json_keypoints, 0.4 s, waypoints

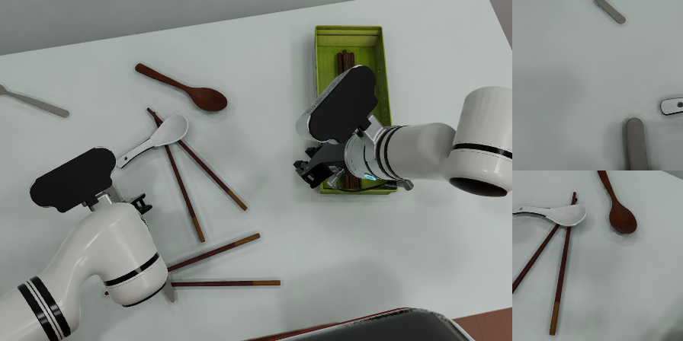R 386 -112 87, 41 29 -86, 58 -81 1, 20. L 401 175 16, 48 16 -86, 32 -95 0, 15. Camera 110 33 781, 37 -9 -92, -24 -97 0
{"right": {"points": [336.4, -146.2, 190.5, 374.3, -95.4, 86.6, 397.5, -128.0, 86.9]}, "left": {"points": [343.7, 156.1, 119.3, 406.8, 159.1, 15.8, 395.6, 191.7, 15.7]}}

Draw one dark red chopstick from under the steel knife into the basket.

{"right": {"points": [334.4, -128.3, 189.1, 354.3, -68.3, 85.1, 386.8, -92.8, 85.2]}, "left": {"points": [343.7, 156.1, 119.4, 404.4, 165.9, 15.8, 397.9, 184.8, 15.7]}}
